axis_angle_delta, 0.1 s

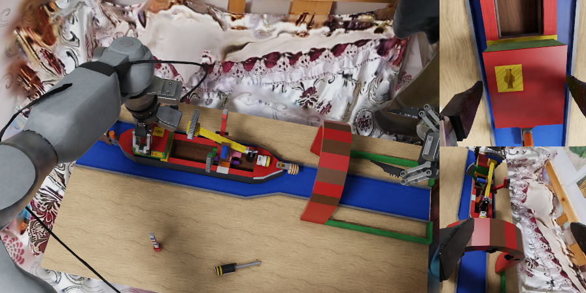R 492 -212 470, 47 73 -50, 87 -26 43, 91. L 597 226 208, -1 0 -100, -98 18 0, 80. Camera 106 59 1290, 40 1 -92, 3 -100 0

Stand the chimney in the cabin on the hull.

right position: 0.0 0.0 0.0; gripper: 9.1
left position: -0.1 0.1 0.3; rotation: 0.11 0.48 0.87 0.2; gripper: 8.1
